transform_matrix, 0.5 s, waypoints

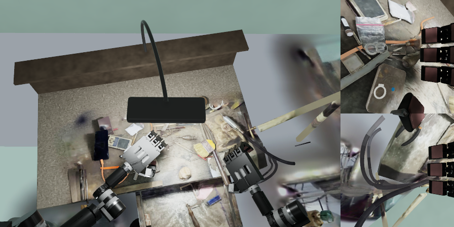R 429 -291 79, 30 52 -80, 93 -36 11, 63, tips -26 91 162, -21 154 180, -26 178 157, -24 197 129. L 478 110 75, -10 -83 -55, -99 4 13, 48, tips -22 -99 157, -27 -145 160, -34 -168 137, -34 -185 109. Camera 42 24 1452, 43 1 -90, 1 -100 -1
right matrix: 0.233 0.927 0.295 0.429 0.775 -0.360 0.520 -0.291 0.588 0.108 -0.802 0.079; gripper: 0.063; thumb: -0.026 0.091 0.162; index: -0.021 0.154 0.180; middle: -0.026 0.178 0.157; ring: -0.024 0.197 0.129
left matrix: 0.086 -0.991 -0.100 0.478 -0.555 0.036 -0.831 0.110 0.827 0.127 -0.547 0.075; gripper: 0.048; thumb: -0.022 -0.099 0.157; index: -0.027 -0.145 0.160; middle: -0.034 -0.168 0.137; ring: -0.034 -0.185 0.109

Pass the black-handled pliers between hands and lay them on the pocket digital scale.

right gripper: 0.062; thumb: -0.025 0.091 0.162; ring: -0.025 0.197 0.129
left matrix: -0.057 -0.997 -0.059 0.465 -0.668 0.081 -0.740 0.133 0.742 -0.003 -0.670 0.112; gripper: 0.047; middle: -0.034 -0.169 0.138
